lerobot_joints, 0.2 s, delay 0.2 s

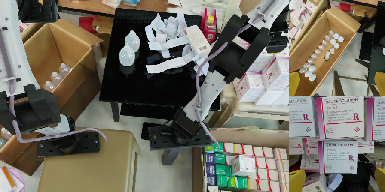R joints -45 108 114 -91 12 51, 233 -465 227, -8 -20 -98, -99 11 6, 86. L joints 13 78 99 -83 6 12, 279 231 320, 48 1 -88, 0 -100 -1, 94. Camera -248 -9 895, 42 -7 -91, -9 -100 4
{"right_j1.pos": -45.2, "right_j2.pos": 108.3, "right_j3.pos": 113.7, "right_j4.pos": -90.6, "right_j5.pos": 11.6, "right_j6.pos": 50.6, "right_grip.pos": 91, "left_j1.pos": 12.8, "left_j2.pos": 77.6, "left_j3.pos": 98.8, "left_j4.pos": -83.2, "left_j5.pos": 6.4, "left_j6.pos": 11.6, "left_grip.pos": 100}

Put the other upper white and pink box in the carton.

{"right_j1.pos": -45.2, "right_j2.pos": 106.4, "right_j3.pos": 103.8, "right_j4.pos": -82.8, "right_j5.pos": 11.5, "right_j6.pos": 50.5, "right_grip.pos": 92, "left_j1.pos": 12.8, "left_j2.pos": 77.6, "left_j3.pos": 98.8, "left_j4.pos": -83.2, "left_j5.pos": 6.4, "left_j6.pos": 11.6, "left_grip.pos": 100}
